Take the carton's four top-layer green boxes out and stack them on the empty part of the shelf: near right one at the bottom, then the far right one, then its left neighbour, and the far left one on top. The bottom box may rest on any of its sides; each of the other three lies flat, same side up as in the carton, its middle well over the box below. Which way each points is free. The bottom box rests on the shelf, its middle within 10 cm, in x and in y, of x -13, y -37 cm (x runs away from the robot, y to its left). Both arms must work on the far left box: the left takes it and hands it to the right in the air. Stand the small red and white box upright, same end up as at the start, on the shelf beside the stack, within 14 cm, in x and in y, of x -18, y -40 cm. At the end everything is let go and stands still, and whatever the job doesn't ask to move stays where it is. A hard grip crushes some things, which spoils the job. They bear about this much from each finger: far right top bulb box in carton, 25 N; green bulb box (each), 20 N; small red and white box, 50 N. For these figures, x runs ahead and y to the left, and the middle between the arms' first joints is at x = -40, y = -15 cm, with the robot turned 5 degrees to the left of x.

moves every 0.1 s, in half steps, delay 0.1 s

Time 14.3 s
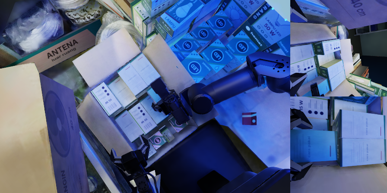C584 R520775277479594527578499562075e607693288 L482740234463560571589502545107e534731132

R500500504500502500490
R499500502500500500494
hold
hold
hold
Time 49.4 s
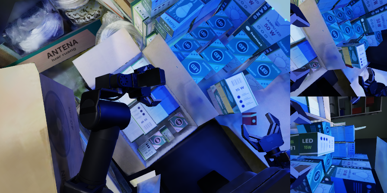C584 R600726258459517590591500542093e699688230 L514710281564576508513500401093e470676192

done
